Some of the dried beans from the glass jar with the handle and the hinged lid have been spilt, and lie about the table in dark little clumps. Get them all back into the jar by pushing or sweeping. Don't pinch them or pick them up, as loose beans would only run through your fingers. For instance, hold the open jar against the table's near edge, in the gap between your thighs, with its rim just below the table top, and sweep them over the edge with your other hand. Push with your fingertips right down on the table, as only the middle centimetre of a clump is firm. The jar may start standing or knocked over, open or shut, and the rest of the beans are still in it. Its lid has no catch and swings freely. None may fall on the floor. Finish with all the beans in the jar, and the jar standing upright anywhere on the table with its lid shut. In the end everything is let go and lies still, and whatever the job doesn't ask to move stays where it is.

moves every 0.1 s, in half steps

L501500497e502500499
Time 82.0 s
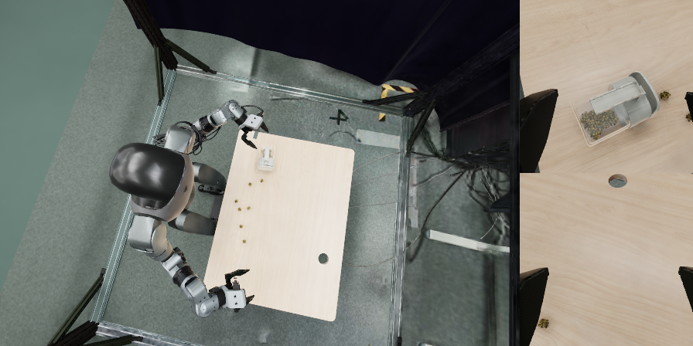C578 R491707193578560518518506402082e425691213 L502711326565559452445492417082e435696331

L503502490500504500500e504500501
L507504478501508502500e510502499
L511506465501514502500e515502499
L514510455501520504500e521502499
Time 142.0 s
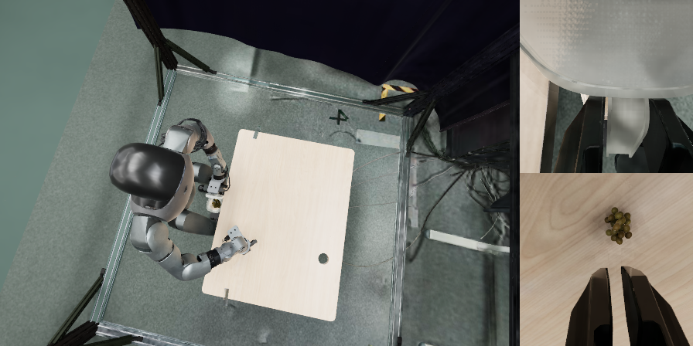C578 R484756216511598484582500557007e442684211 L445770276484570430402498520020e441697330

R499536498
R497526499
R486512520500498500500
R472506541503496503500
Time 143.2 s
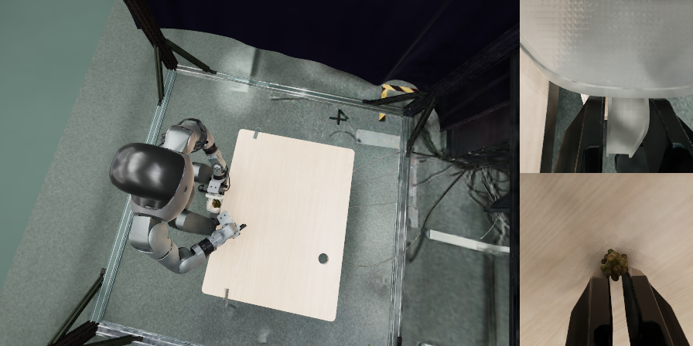C578 R470760236501600498582500558007e436690214 L445770276484570430402498520020e441697330

R455500568522494514500
R454500569524494515500
R452498571525492517500
R450498570525490519500
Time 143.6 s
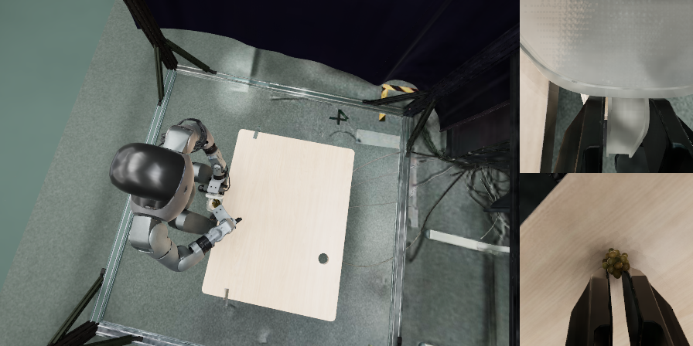C578 R463760245493599510581500559007e435691216 L445770276484570430402498520020e441697330

R450498570529488522500
R447498569531486523500
R448500560532480527500
R453498554532474527500
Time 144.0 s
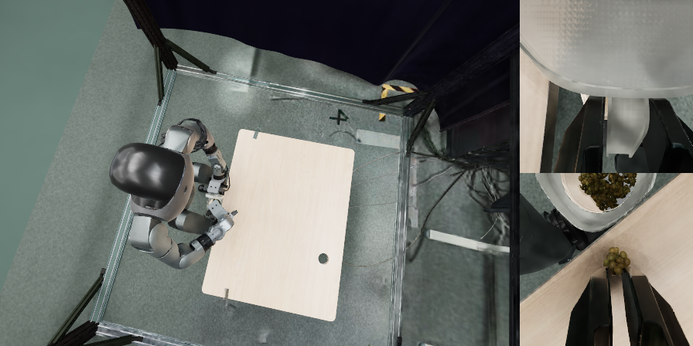C578 R456760254478594525576500565007e436692218 L445770276484570430402498520020e441697330

R460498545527468525500
R463498534523464524500
R483480512516482516540
R501460496512502511540
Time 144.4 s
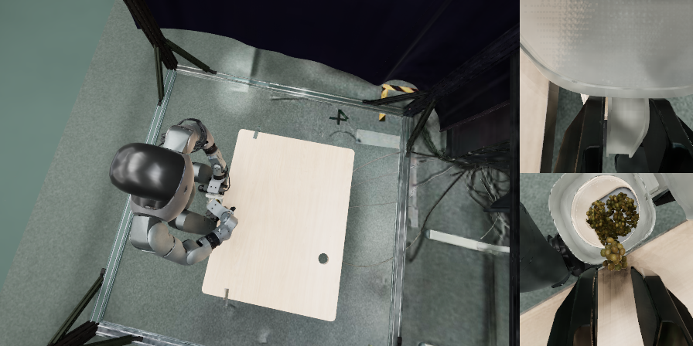C578 R454758257465588531567500574029e441691219 L445770276484570430402498520020e441697330

R518432479508518506540
R531412479510520503540
R533402474510522503530
R534400476510522503515
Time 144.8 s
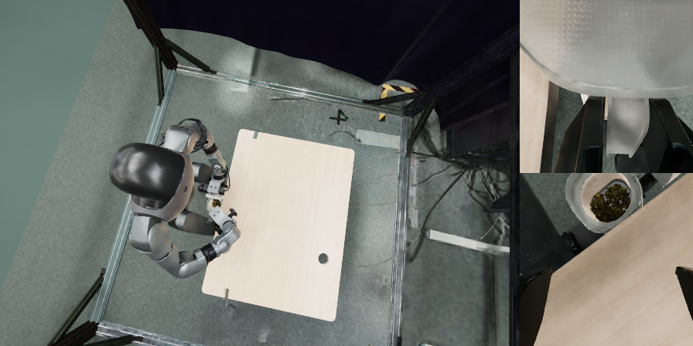C578 R459745250468587537576501565079e438686210 L445770276484570430402498520020e441697330

R533400474510522503500
R535402471510522503500
R523434486510514503500e505464471
R511464502507506502500e509476484
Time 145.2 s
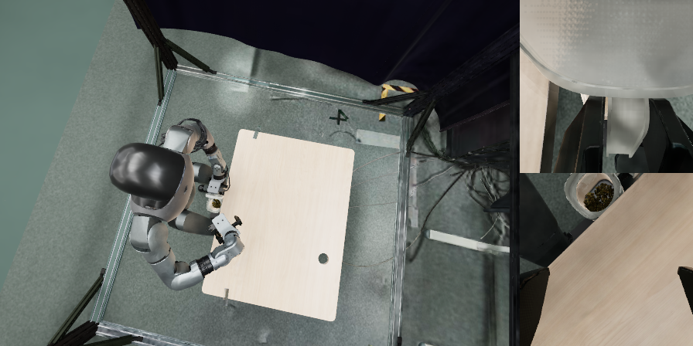C578 R464732244471586542583501555081e437680204 L445770276484570430402498520020e441697330

R498488511
R493496511
R498498507
R498498507
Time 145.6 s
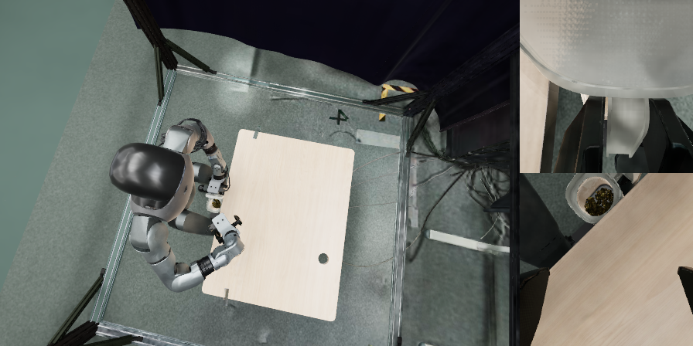C578 R464731244470585543583501555081e438679203 L445770276484570430402498520020e441697330

R498498507
R499498504
hold
hold
